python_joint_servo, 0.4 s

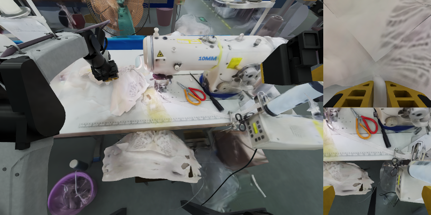R joints -13 76 99 -85 -5 -10, 269 -274 314, 49 0 -87, -2 -100 0, 94. L joints -5 146 132 -54 4 -20, 578 165 38, 36 -9 -93, 21 -96 17, 9. Camera 116 -9 459, 55 -9 -83, -9 -99 5
right.servo_j([-0.221, 1.327, 1.725, -1.475, -0.092, -0.177])
right.gripper.move(0.094)
left.servo_j([-0.093, 2.552, 2.307, -0.947, 0.064, -0.346])
left.gripper.move(0.009)

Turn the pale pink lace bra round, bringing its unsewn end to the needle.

left.servo_j([-0.056, 2.530, 2.333, -1.035, 0.008, 0.325])
left.gripper.move(0.004)
